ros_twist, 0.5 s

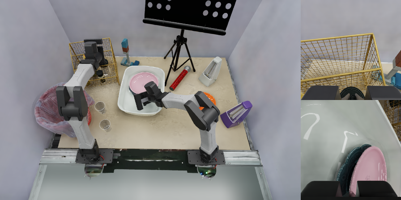R 388 20 46, 50 53 -69, 69 24 68, 1. L 559 308 177, 87 4 -49, 4 -100 0, 9. Camera -169 -5 954, 49 1 -87, 1 -100 0

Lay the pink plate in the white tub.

right_twist: {linear: {x: -0.025, y: -0.005, z: 0.021}, angular: {x: 0.01, y: 0.03, z: 0.01}}
right_gripper: {position: 0.019}
left_twist: {linear: {x: 0.005, y: 0.001, z: 0.007}, angular: {x: 0.00, y: -0.03, z: 0.01}}
left_gripper: {position: 0.031}
